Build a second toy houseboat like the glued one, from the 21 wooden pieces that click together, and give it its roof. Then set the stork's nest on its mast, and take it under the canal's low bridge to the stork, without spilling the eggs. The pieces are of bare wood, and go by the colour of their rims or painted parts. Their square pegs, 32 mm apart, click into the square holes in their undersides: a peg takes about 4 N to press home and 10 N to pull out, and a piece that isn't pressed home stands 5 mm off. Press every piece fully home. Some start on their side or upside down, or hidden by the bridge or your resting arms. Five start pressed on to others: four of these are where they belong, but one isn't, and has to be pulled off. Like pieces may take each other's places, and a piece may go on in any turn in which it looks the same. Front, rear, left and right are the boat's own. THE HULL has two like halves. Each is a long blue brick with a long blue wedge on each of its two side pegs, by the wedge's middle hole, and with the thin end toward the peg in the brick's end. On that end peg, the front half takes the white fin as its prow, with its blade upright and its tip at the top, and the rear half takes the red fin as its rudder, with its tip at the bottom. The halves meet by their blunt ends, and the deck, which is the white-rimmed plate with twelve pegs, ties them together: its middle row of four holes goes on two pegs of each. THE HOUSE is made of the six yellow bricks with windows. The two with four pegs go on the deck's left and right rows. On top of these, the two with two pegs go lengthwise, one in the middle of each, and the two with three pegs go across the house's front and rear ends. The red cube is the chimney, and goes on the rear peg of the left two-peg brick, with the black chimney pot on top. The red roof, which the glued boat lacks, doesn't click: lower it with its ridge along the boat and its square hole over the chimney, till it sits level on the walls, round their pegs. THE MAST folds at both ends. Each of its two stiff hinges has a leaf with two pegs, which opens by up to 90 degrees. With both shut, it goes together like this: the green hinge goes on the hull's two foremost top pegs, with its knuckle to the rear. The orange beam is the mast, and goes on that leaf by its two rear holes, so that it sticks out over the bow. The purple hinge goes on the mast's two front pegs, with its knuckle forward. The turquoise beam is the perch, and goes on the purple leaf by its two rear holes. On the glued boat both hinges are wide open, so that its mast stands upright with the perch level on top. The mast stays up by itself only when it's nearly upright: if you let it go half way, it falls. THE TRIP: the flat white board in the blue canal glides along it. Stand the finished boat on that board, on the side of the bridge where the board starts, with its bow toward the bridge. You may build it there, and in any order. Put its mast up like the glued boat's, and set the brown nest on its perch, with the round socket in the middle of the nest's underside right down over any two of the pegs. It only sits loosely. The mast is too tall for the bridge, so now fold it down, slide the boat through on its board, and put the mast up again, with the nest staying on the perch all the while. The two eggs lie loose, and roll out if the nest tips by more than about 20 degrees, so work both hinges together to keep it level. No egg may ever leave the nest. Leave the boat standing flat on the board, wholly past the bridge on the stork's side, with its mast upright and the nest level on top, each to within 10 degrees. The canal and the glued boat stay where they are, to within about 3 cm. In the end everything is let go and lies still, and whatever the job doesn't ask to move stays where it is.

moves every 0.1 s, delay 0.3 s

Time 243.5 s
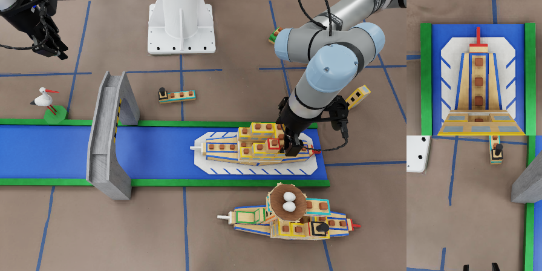C564 R409651383526596504517499401029 L565668328501600501501501400087

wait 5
L500493499
L500486499
L504473502498504499500
L508460505497508499500
L522468513492519498500
L536481521488528497500
L552496530483540496500
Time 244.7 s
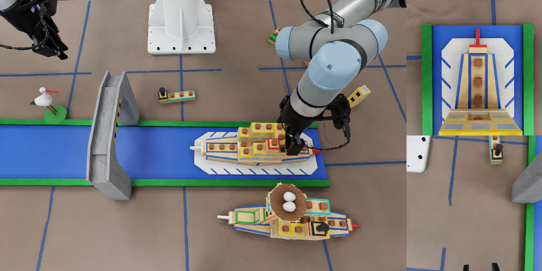C564 R409651383526596504517499401029 L566665328501600500500500400087

L564507537480550496500
L571514543477556495500
L575516545476560495500
L576517547475561494500
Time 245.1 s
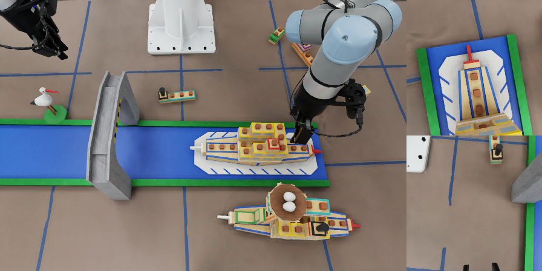C564 R409651383526596504517499401029 L574660332502600491479492403087

L576517547475562494500
L574516547475561494500
L573516546475559495500
L573516546476558495500
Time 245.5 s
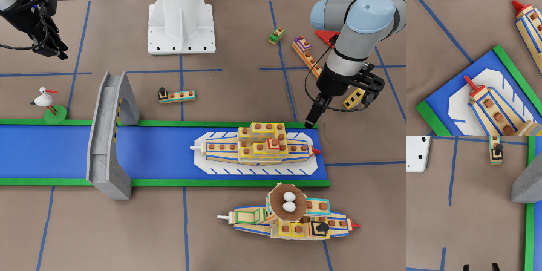C564 R409651383526596504517499401029 L594665344496595470432475431087

L573517546476558495500
L575517547476558494500
L576518548475559494500
L578518550475561494500
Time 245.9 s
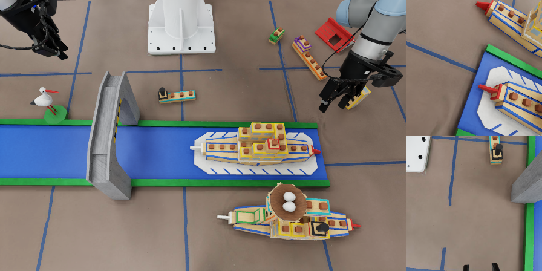C564 R409651383526596504517499401029 L611669354481588457407469478087

L580518551474562494500
L580518551474562494500
L580519551474562495500
L572517547476556495500
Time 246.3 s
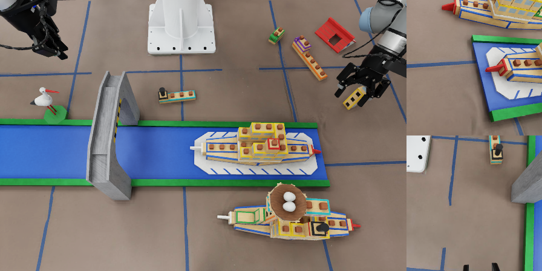C564 R409651383526596504517499401029 L626673364465581453407474525087

L564515542478551496500
L550512533483540497500
L537509525487530497500
L523505516492519498500
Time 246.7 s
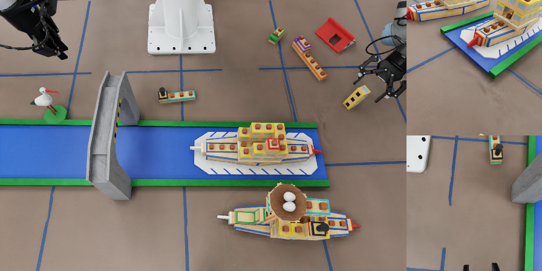C564 R409651383526596504517499401029 L647678377445574461434490575087

L513503510495512499500
L507501505498506499500
L503501502499503500500
hold
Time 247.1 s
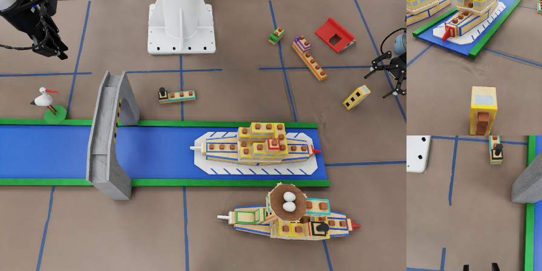C564 R409651383526596504517499401029 L655680382438571467452499588087

hold
hold
hold
hold
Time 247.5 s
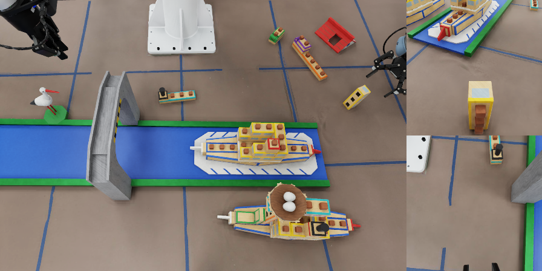C564 R409651383526596504517499401029 L656681383437571469455500590087

L499500500500500500470
L499500500500500500470
L499500500500500500470
hold
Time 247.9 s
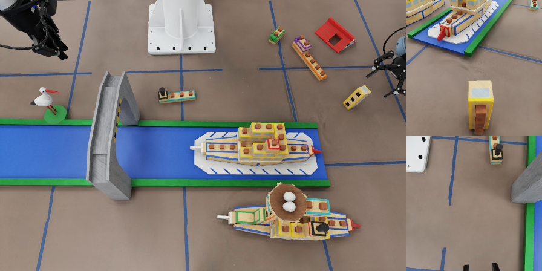C564 R409651383526596504517499401029 L656681383437571469456500590087

L500500500500500500483
hold
hold
hold
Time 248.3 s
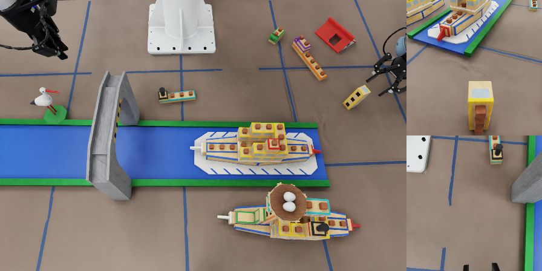C564 R409651383526596504517499401029 L656681383437571469456500590058

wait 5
L494501498
L489501495
L476504489
L465507484
L463513483
L463518483
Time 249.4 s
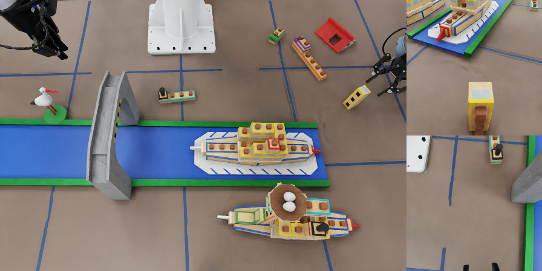C564 R409651383526596504517499401029 L655681383437571469456500590057

L470518487
L477517490
L485512494
L491508496
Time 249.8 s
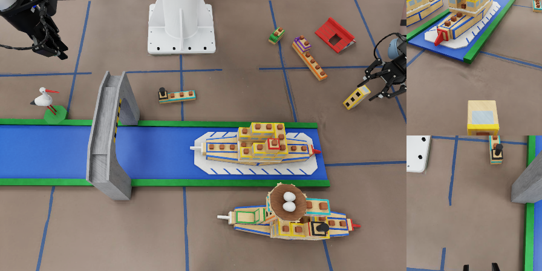C564 R409651383526596504517499401029 L648683379437571469456500590057

L495505498
L497503499
L498502500
hold
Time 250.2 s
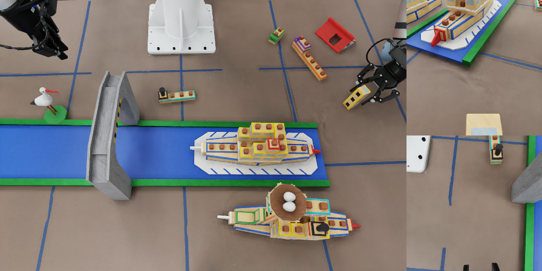C564 R409651383526596504517499401029 L643686377437571469456500590057

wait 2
L500500500500500500460
L500500500500500500460
L500500500500500500460
hold
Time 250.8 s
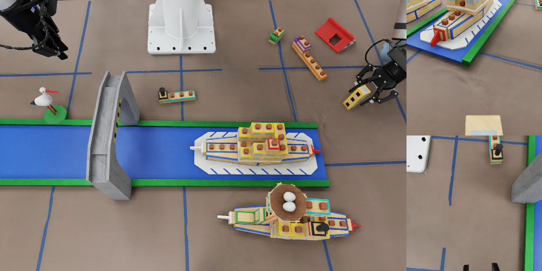C564 R409651383526596504517499401029 L643687377437571469456500590057

L500500500500500500460
L500500500500500500468
L500500500500500500468
L500500500500500500468
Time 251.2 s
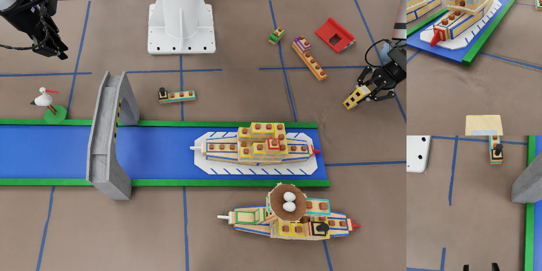C564 R409651383526596504517499401029 L643687377437571469456500590032

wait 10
L500496500
L500491500
L500480500
L501470500
L501469500
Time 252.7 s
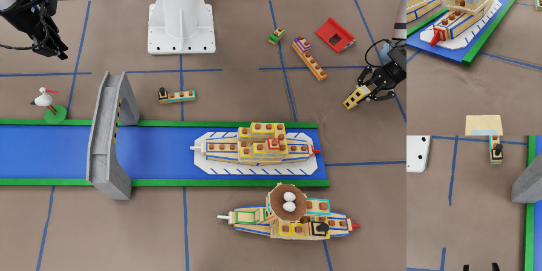C564 R409651383526596504517499401029 L643687377437571469456500590032

L501471500
L501479500
L501487500
L501493501
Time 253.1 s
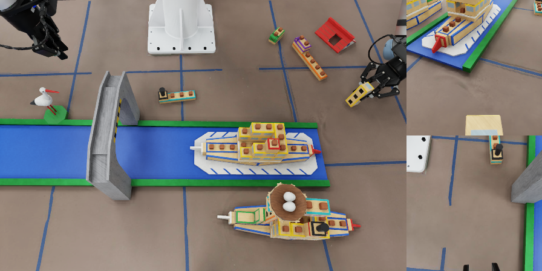C564 R409651383526596504517499401029 L643681377437571469456500590032

L501496501
L501498501
hold
hold
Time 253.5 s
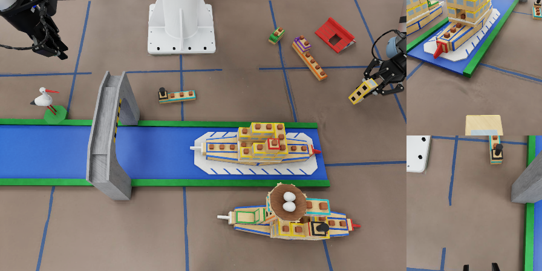C564 R409651383526596504517499401029 L643678377437571469456500590032

hold
L500500499500501497490
L499501498500503494490
L498502495500506486490
L497504493499509479490
L496505491499512473490
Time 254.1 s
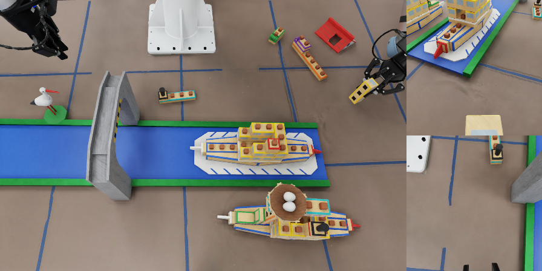C564 R409651383526596504517499401029 L643677377437571469456500590032

L496505490499514468490
L496505489500516465490
L496505489500517464490
L495506488500518461490
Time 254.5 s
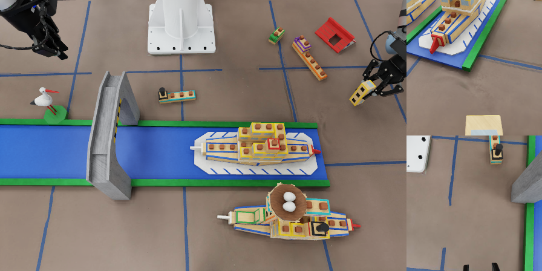C564 R409651383526596504517499401029 L642678375449582473464508593032

L495506488500518460490
L495506487500520456490
L495506486500521454490
L495506485500523449490
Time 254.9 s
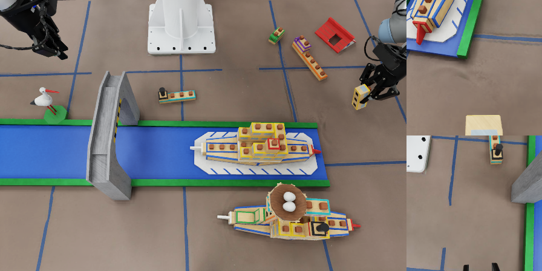C564 R409651383526596504517499401029 L641680371470593478478516596032

L494505483500524446490
L493505481500526443490
L492504480500527441490
L492504481500526444490
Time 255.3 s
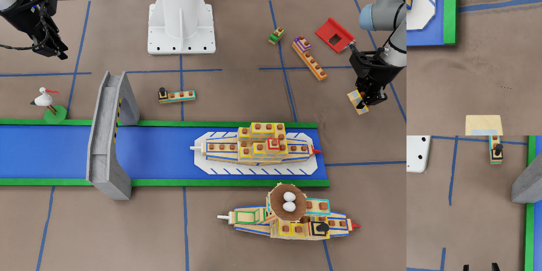C564 R409651383526596504517499401029 L640682368503598480501520598032

L491504482500524447490
L491514486500519460490
L492525489500514471490
L494529494501509482490
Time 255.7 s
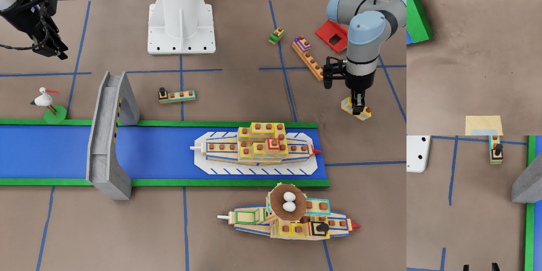C564 R409651383526596504517499401029 L639684363543587476529512595032

L496529496500505490490
L497525498500503495490
L498520499
L498515499
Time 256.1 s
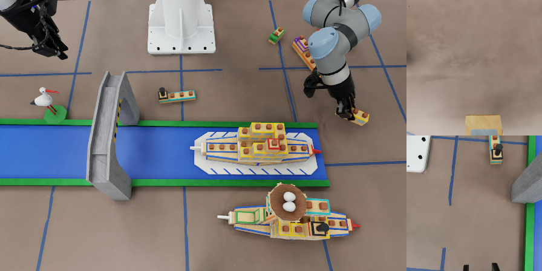C564 R409651383526596504517499401029 L637688360562572469543501590032

L499511500
L499507500
L499505500
L498503500
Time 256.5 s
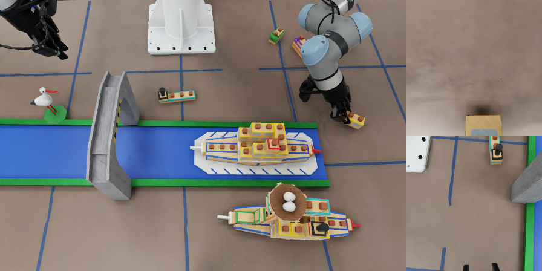C564 R409651383526596504517499401029 L637693360564570468544500590032

L498502500
L498502500
L498501499
L498501499
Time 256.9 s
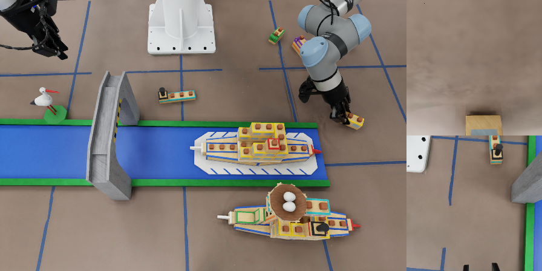C564 R409651383526596504517499401029 L637694360564570468544500590032

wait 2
L499501500500500500540
L499501500500500500540
L500501500500500500540
L500501500500500500540
L500500500500500500540
L500500500500500500534
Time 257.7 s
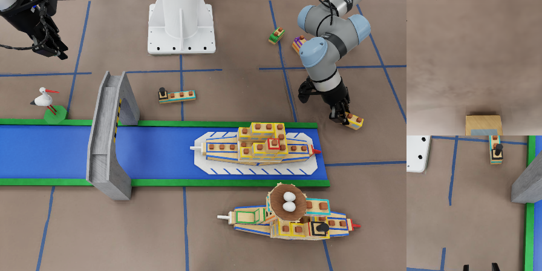C564 R409651383526596504517499401029 L637694360564570468544500590035

L499500500500500500520
L499500500500500500515
L499500500500500500509
hold
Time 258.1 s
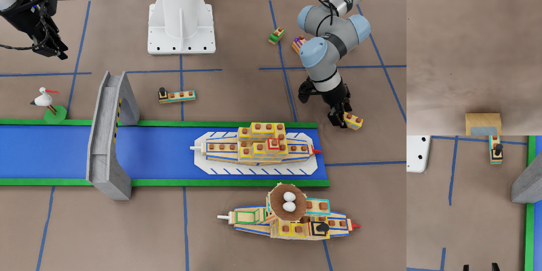C564 R409651383526596504517499401029 L637694360564570468544500590078

hold
hold
hold
hold
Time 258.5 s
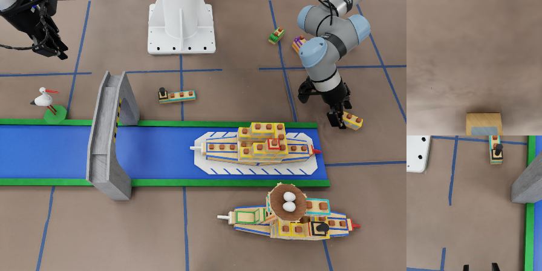C564 R409651383526596504517499401029 L637694360564570468544500590087

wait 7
L496495502
L492491504
L483479510500496502500
L476469514499493504500
L482470514497482510500
L489474512495472516500
L499478509493460522500
L505482507491451527500
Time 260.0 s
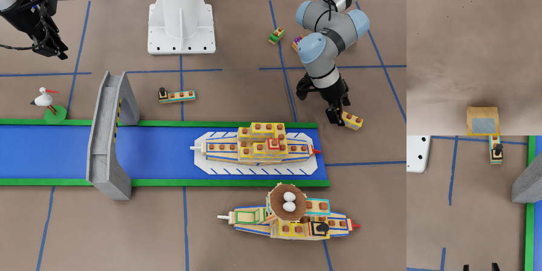C564 R409651383526596504517499401029 L633690361564571470542501591087

L509483506490446530500
L510484505489442532500
L511484504489441533500
L512484504489440534500
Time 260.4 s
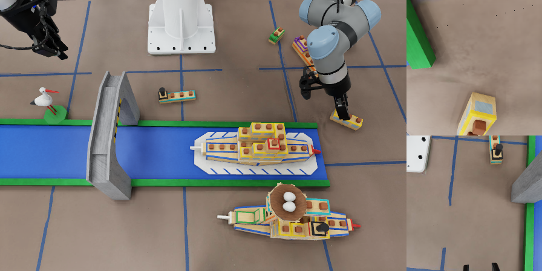C564 R409651383526596504517499401029 L632685364558580483513511599087

L513484504489440534500
L513484503490440534500
L512485503491445531500
L511486503492451528500
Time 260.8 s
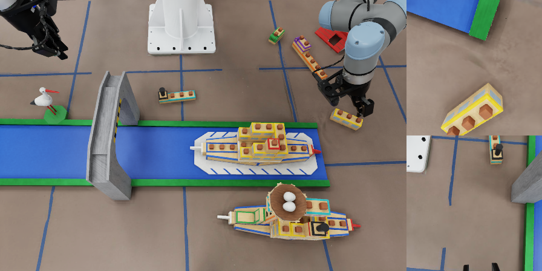C564 R409651383526596504517499401029 L635681365535594500456517588087

L509488502494462521500
L507491502495471516500
L505494502497481510500
L504497501498489506500
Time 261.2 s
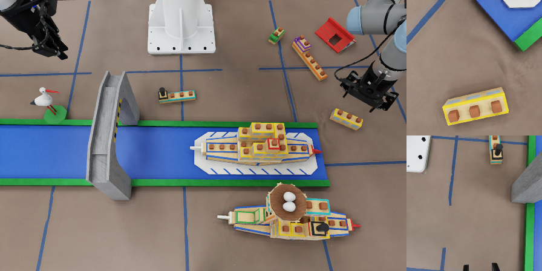C564 R409651383526596504517499401029 L637678366512599502422508562087

L503498501499494503500
L502499501500497502500
hold
hold
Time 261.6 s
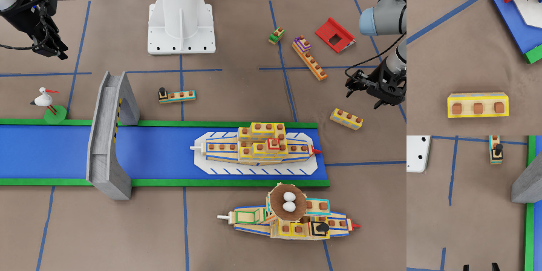C564 R409651383526596504517499401029 L638676366502600500411502546087

hold
hold
hold
hold
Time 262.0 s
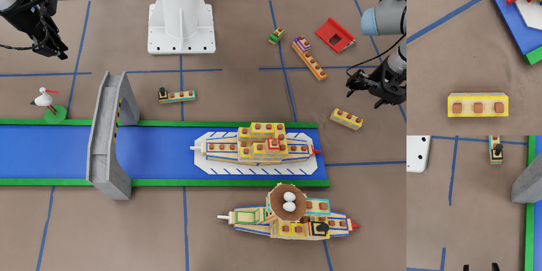C564 R409651383526596504517499401029 L638676366501600500411501545087

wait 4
L498505496
L496510493
L492522485
L488532479
L490538481
L491541485
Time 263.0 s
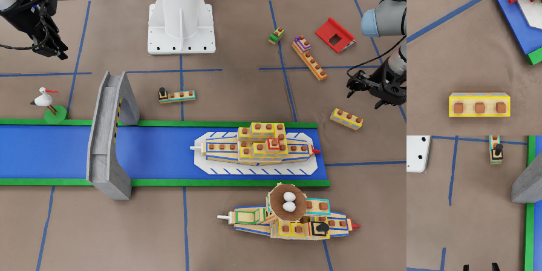C564 R409651383526596504517499401029 L639677366500600500410500544087

L494536491
L496530495
L497520498
L498512499
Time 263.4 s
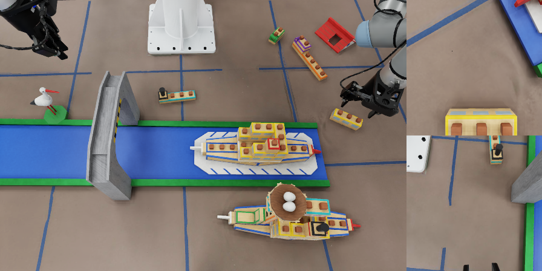C564 R409651383526596504517499401029 L637685361501600500410500544087

L498507500
L498503500
L498502500
hold
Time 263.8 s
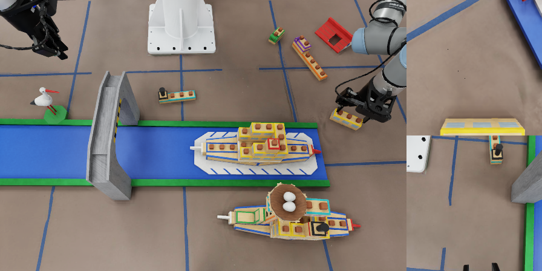C564 R409651383526596504517499401029 L636691361501600500410500544087

hold
L499501499500500500460
L499500499500500500460
L499500499500500500460
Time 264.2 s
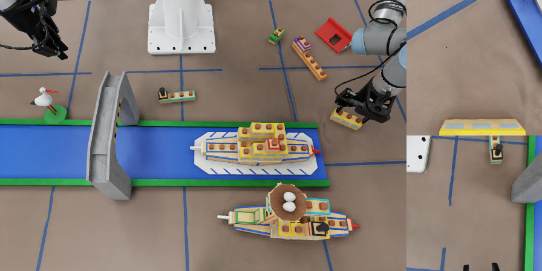C564 R409651383526596504517499401029 L636691361501600500410500544087

hold
L500497501500500500460
L500498501500500500460
L500493501500500500460
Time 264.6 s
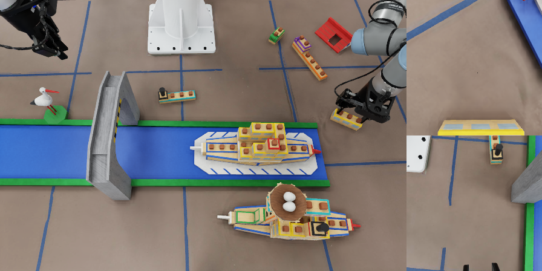C564 R409651383526596504517499401029 L636691361500600500410500544078

L500489500
L500479500
L500470500
L500469500
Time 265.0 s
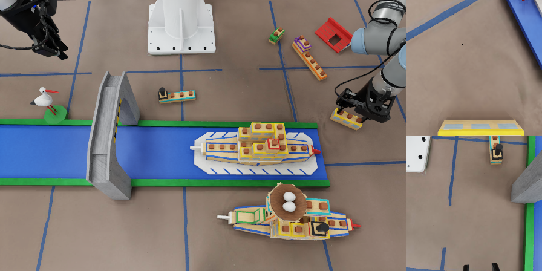C564 R409651383526596504517499401029 L636691361501600500410500544078

L500471500
L500479500
L500486500
L500492500
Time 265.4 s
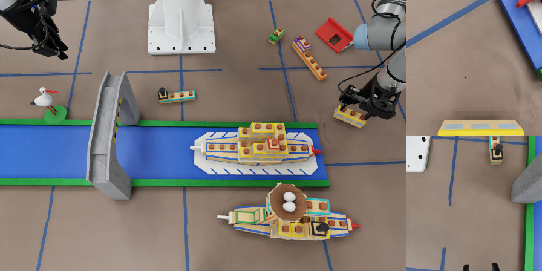C564 R409651383526596504517499401029 L636684361501600500410500544078

L500495500
L500498500
hold
hold
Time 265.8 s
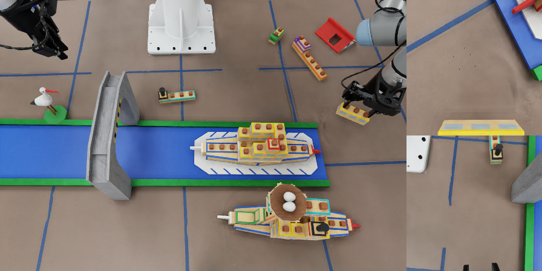C564 R409651383526596504517499401029 L636681361501600500410500544078

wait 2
L498495500
L497489500
L494470499500502500490
L491452497500503500490
L485427495500505500490
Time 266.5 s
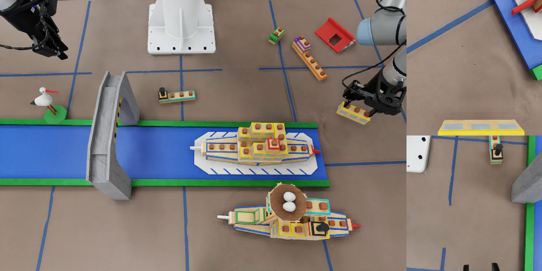C564 R409651383526596504517499401029 L636680361501600500410500544078

L480408494500507500490
L462400488500512500490
L447397484500517500490
L424416477500525500490
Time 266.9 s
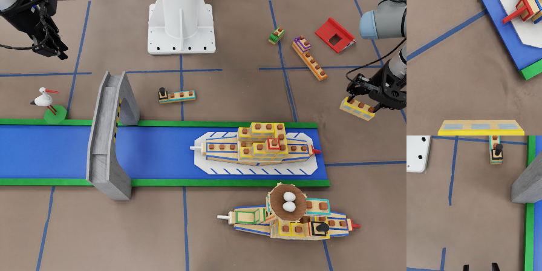C564 R409651383526596504517499401029 L634670360501600500411500546078

L406436472500531500490
L392459468500535500490
L383477465500538500490
L377488463500540499490
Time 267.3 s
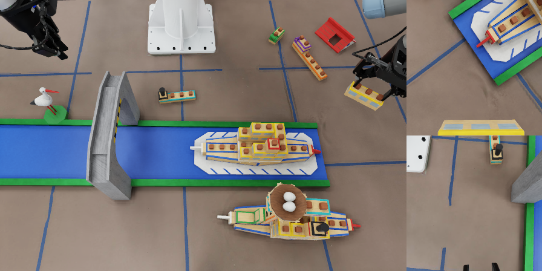C564 R409651383526596504517499401029 L623647356501600500418500558078

L375495462500540499490
L373498462500541499490
L372499462500541500490
L377503464500539500490
